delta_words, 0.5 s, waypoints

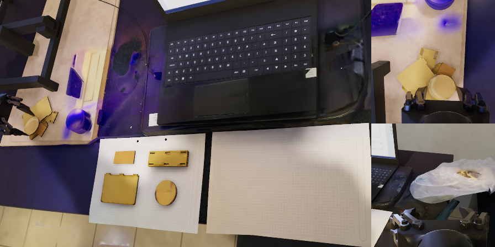R 157 539 122, -6 59 81, 100 -1 9, 89. L -878 675 361, -11 99 -6, -12 -7 -99, 62. Camera 716, -45 83 34, 88 48 0

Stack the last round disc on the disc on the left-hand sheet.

L down 4 tipaway 0 close 16
